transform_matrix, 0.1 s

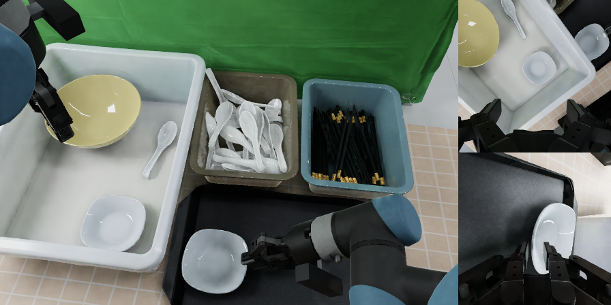R 279 -10 52, -5 70 -72, -4 72 70, 22. L 334 303 351, 0 -2 -100, -64 -77 1, 85. Camera 4 -2 792, 57 8 -82, 14 -99 0
right matrix: -0.998 -0.042 -0.053 0.279 -0.067 0.715 0.696 -0.010 0.008 0.698 -0.716 0.052; gripper: 0.022
left matrix: 0.772 -0.636 -0.003 0.334 -0.636 -0.772 -0.016 0.303 0.008 0.014 -1.000 0.351; gripper: 0.085

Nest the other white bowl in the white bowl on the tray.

right matrix: -0.978 -0.150 -0.144 0.294 -0.208 0.707 0.676 0.000 0.000 0.691 -0.723 0.117
